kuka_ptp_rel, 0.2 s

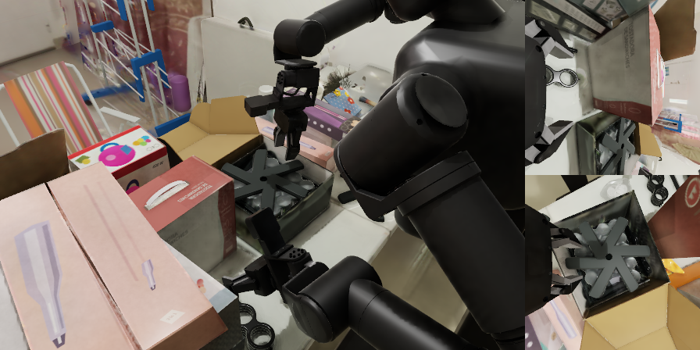R joints -88 -36 101 -104 -97 69 -18, 392 -111 177, 9 9 -99, 89 -45 4, 57. L joints 56 17 2 -140 10 26 3, 250 224 131, 79 -13 -60, -17 -99 -1, 107. Camera -123 629 830, 48 -60 -64, -78 -62 0

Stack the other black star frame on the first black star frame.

R: PTP_REL {A1 0.07, A2 -0.02, A3 0.09, A4 0.00, A5 -0.11, A6 0.05, A7 -0.11}
R: GRIP(57.9)
